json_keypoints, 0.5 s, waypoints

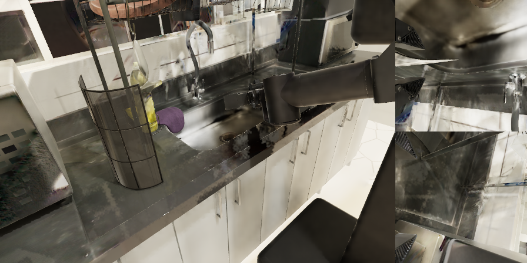R 264 -452 278, 75 30 -60, 38 -93 1, 103. L 288 137 87, 72 -57 -40, 39 -15 91, 44. Camera -272 788 462, 71 -47 -53, -60 -80 -10
{"right": {"points": [174.8, -487.1, 349.7, 241.0, -394.7, 277.3, 287.6, -508.5, 279.0]}, "left": {"points": [202.3, 205.0, 135.7, 300.9, 132.1, 116.3, 275.8, 141.6, 58.4]}}

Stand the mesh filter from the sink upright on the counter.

{"left": {"points": [199.1, 183.0, 125.3, 300.3, 113.7, 105.2, 272.3, 119.9, 47.2]}}
